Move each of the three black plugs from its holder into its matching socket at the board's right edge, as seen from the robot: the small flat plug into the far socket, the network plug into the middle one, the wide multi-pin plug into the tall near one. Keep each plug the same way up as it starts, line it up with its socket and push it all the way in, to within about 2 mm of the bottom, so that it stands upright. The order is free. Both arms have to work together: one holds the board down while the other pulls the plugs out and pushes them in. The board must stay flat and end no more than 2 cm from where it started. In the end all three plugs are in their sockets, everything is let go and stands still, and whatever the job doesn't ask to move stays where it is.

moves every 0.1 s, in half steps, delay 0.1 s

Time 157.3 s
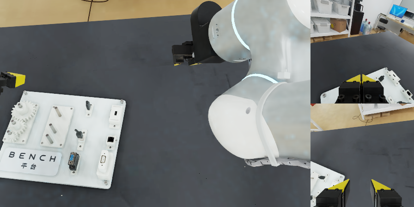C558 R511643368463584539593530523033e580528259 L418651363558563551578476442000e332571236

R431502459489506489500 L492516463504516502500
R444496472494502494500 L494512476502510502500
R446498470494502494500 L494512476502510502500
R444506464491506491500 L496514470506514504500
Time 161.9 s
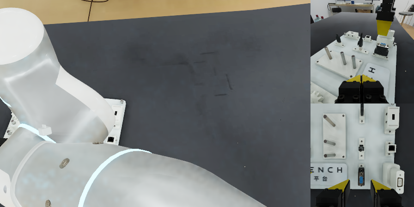C558 R446669324499600501599501489033e529544252 L420678329572566523530501404000e324579226

R502544494 L512522499498502500500
R502528496 L508512501
R504522498 L502510502
R502520500 L500512502
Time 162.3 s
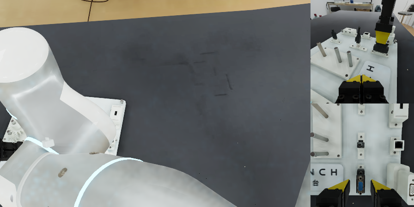C558 R446675323499600500599501489033e526547253 L421682329572566522529500404000e323583229

R502522498 L500512500
R504520498 L502510500
R502516498 L502508500
R502510500 L500506500
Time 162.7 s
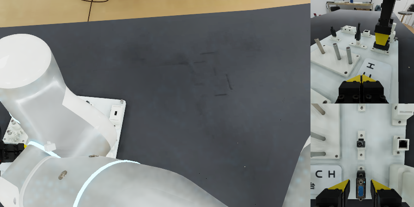C558 R446678323500600500599500489033e525548253 L421684329572566521529500404000e323584229

R502510500 L498506500
R502512500 L498510500
R502514500 L496512498
R500500500 L500500500
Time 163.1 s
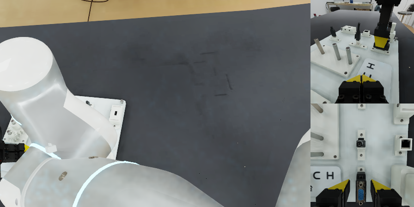C558 R446680323500600500599500489033e525549254 L421684329572566522528500404000e323585229

R500500500 L500500500
L502494502
L502492504
L502494502
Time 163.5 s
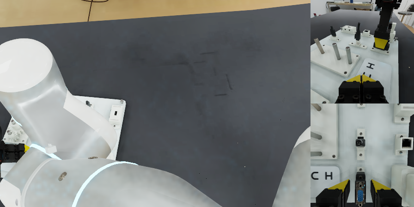C558 R446680323500600500599500489033e524549254 L421684329572566521529500404000e323585229

L502496502
L502496502
L500498500
R500502500
L500500500
R502502500 L498502500
L498504500
R502504500 L498504500
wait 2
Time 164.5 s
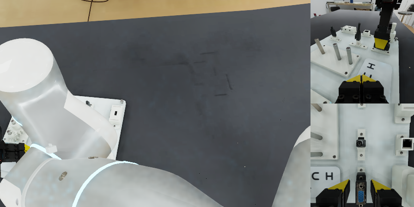C558 R446680323500600500599500488033e524549254 L421684329572566521529500404000e323585230

hold
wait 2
L498502498
L498504498
L498504498
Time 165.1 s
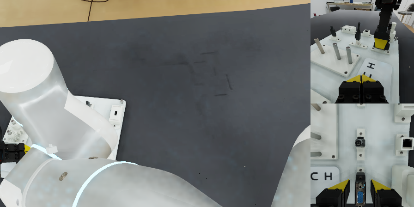C558 R447681323500600500599500489033e524549254 L421684329572566522529500404000e323585230

L498506498
L498508498
L498510498
L496508496
L500500500
hold
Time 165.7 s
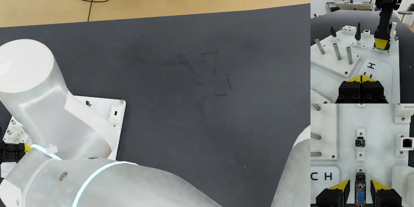C558 R447681323500600500599500489033e524549254 L421684329572566522529500404000e323585230

L500498500
L500498498
hold
L498500498
L498502498
L498504498
L498504496
L500504496
L498504498
L498504496
L500504496
L500504498
L498504498
L498504496
L500504496
L498504498
L498504498
L500504496
L500504496
R500500500500498500467 L498506496
R500500500500498500467 L498508496
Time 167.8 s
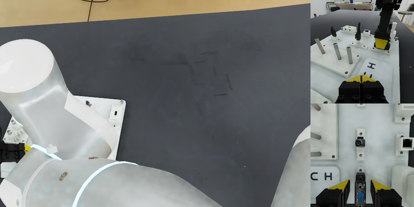C558 R447681323500600500599500489019e524549254 L421684329572566522529500404000e323585230

R500500500500500500482 L498508496
R500500500500500500486 L498508496
R500498500500500500486 L498506496
R500496502500500500486 L498506496
R500492502 L498508496
R498490502 L498508496
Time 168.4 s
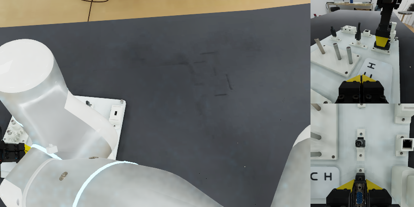C558 R447680323500600500599500489015e525549254 L421684329572566522529501404000e323585230

R498488502 L498506496
R498486502 L498506496
R498472502 L498508496
R498458502498500500490 L498508496
